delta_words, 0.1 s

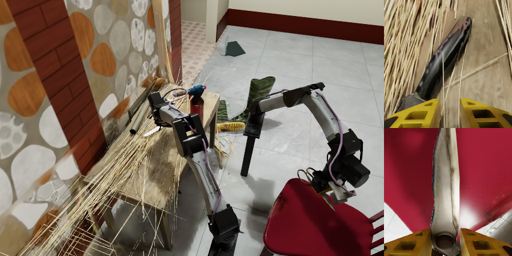R 501 879 610, -3 100 -4, -96 -4 -27, 23. L -115 865 996, 10 76 64, 99 1 -16, 16. Camera 1324, 0 67 74, 100 0 0

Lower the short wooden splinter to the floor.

R right 25 down 58 near 13 tipaway 3 ccw 10 tipright 1 close 23 L left 4 down 5 near 3 tipnear 1 ccw 1 tipright 1 close 1
